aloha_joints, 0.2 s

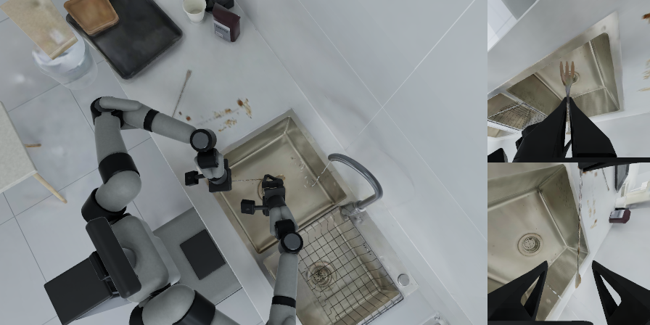R joints -47 50 -62 -109 -31 -21 -30, 426 16 285, 19 71 -68, 33 60 73, 74. L joints -34 65 -39 -139 -50 -63 -70, 317 104 291, 19 -10 -98, 47 88 0, 4. Camera 223 -163 1567, 14 22 -97, 85 -53 0
[-0.602, 1.138, -0.687, -2.433, -0.877, -1.091, -1.226, 0.05, -0.815, 0.879, -1.074, -1.900, -0.535, -0.371, -0.523, 0.82]

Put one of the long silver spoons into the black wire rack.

[-0.632, 1.140, -0.726, -2.424, -0.902, -1.078, -1.195, 0.00, -0.790, 0.818, -1.079, -1.881, -0.564, -0.336, -0.523, 0.52]
